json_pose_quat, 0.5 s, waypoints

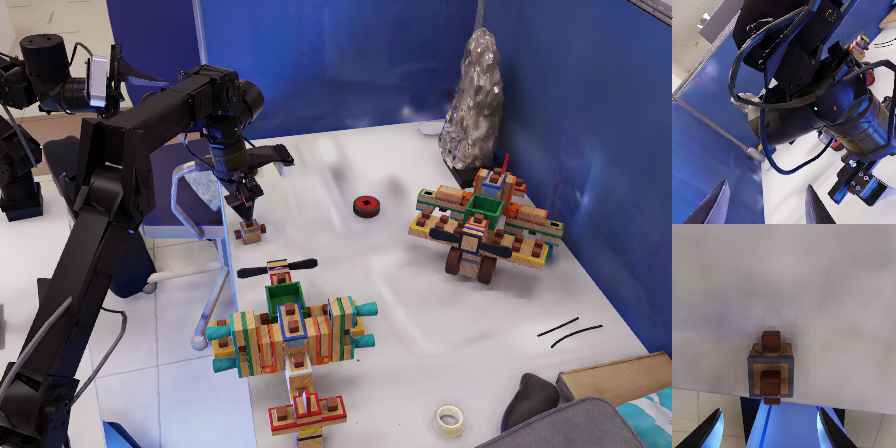R 362 46 71, 13 -1 -99, -3 -100 1, 53. L 270 143 261, 91 -40 0, -28 -63 -73, 44. Camera 161 -819 740, 31 71 -63, 92 -40 0
{"right": {"position": [0.362, 0.046, 0.071], "rotation": [0.006, 0.998, -0.015, 0.064], "gripper": 0.053}, "left": {"position": [0.270, 0.143, 0.261], "rotation": [0.139, -0.579, 0.409, -0.692], "gripper": 0.044}}

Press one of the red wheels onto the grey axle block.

{"right": {"position": [0.369, 0.047, 0.019], "rotation": [0.004, 0.998, -0.016, 0.066]}, "left": {"position": [0.271, 0.143, 0.261], "rotation": [0.139, -0.578, 0.408, -0.693], "gripper": 0.045}}
